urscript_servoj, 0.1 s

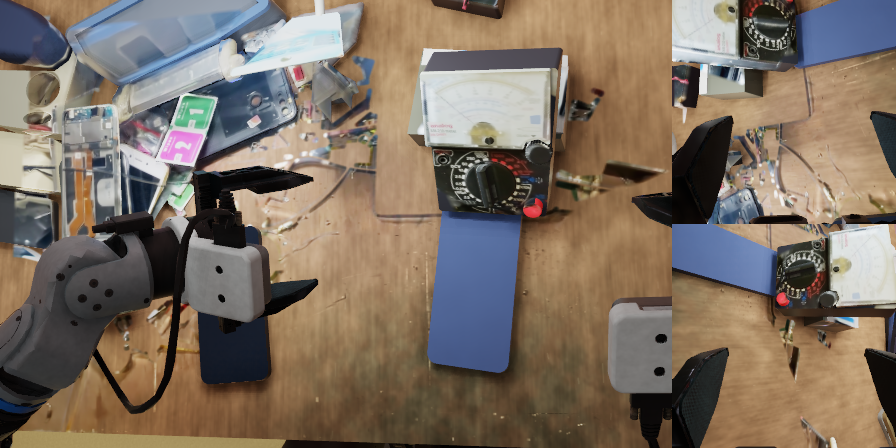R joints 15 -80 -1 -9 20 -27 43, 226 -201 137, 42 64 -64, 85 -3 53, 81. L joints -29 60 -28 -40 -4 36 -52, 248 49 125, 30 -65 -69, -89 7 -45, 81. Camera 153 -194 712, 16 34 -93, 6 -94 -33
servoj([0.2604, -1.3966, -0.0207, -0.1590, 0.3502, -0.4720, 0.7429]) # right
rq_move(3) # right
servoj([-0.5134, 1.0553, -0.4915, -0.6898, -0.0640, 0.6329, -0.9052]) # left
rq_move(3) # left

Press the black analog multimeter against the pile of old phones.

rq_move(0) # right
servoj([-0.5104, 1.0495, -0.4548, -0.7008, -0.0941, 0.5889, -0.9172]) # left
rq_move(1) # left
